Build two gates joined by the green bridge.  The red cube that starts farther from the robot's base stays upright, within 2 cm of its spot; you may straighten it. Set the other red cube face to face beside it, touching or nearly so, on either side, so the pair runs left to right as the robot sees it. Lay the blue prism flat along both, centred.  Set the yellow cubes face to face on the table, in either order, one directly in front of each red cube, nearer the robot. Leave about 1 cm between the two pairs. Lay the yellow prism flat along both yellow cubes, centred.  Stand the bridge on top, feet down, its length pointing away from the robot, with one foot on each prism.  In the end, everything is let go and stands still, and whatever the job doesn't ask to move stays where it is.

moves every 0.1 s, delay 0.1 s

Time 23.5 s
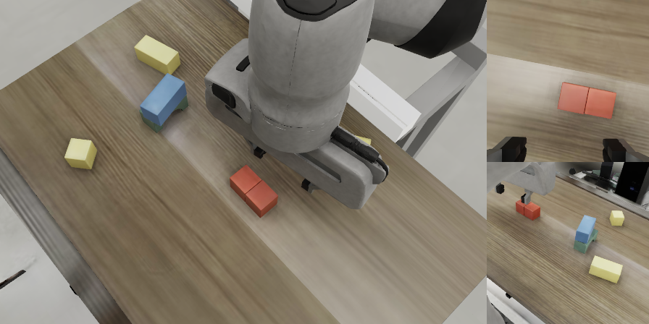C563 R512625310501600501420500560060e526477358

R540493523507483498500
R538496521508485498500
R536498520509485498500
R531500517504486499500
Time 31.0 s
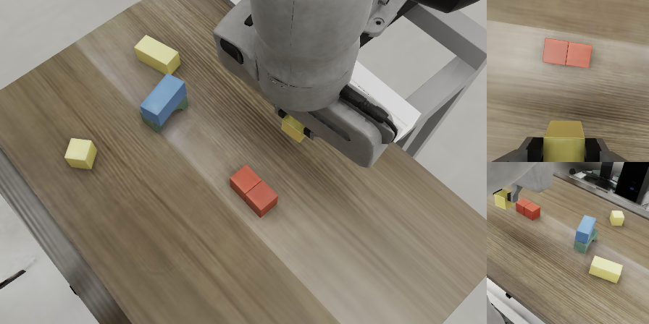C563 R513618321507599512426497568028e531472374

R453490496493519503500
R458491495493517503500
R454493494494518503500
R452495494496520502500
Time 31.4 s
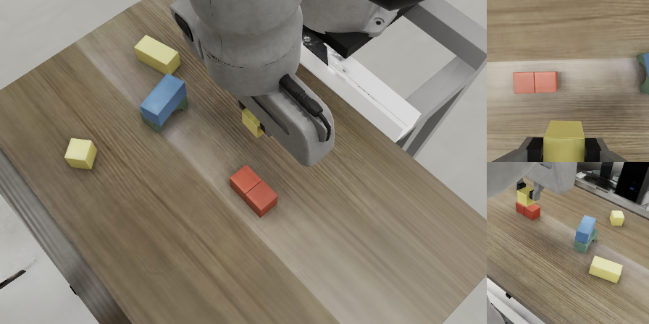C563 R501616321507600507439499579028e529472376

R453497494498519502500
R450501493499520501500
R448505494500521501500
R450507494500519500500
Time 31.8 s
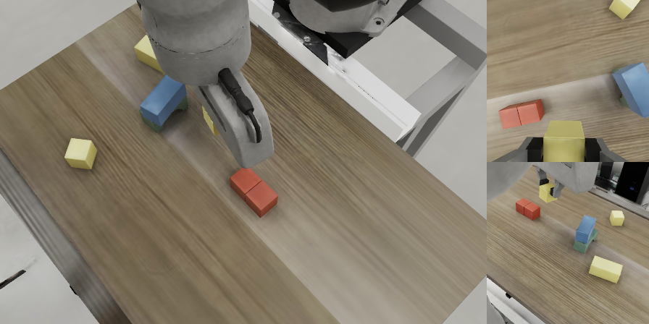C563 R489615321507600502455501589028e526472375

R448510494501519500500
R446512494501520500500
R450513494501519500500
R449517494501520500500
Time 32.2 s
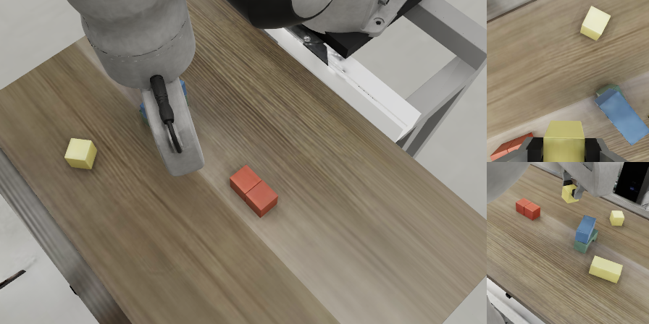C563 R476616321507600501472501596028e520474371

R448520494501521500500
R451521494500520500500
R455526495500519501500
R461528495500517501500
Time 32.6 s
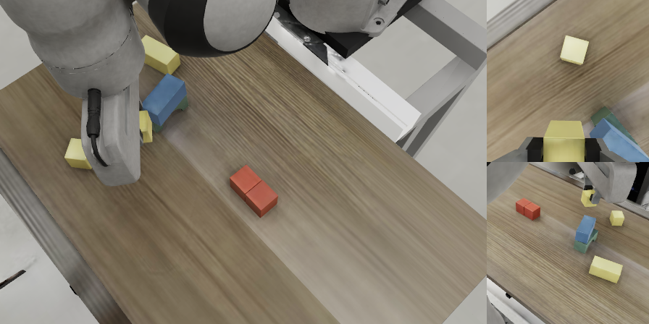C563 R465620321508600500491501600028e512477364

R466528496501516501500
R472524496501512501500
R477521496500510502500
R481519496500509502500
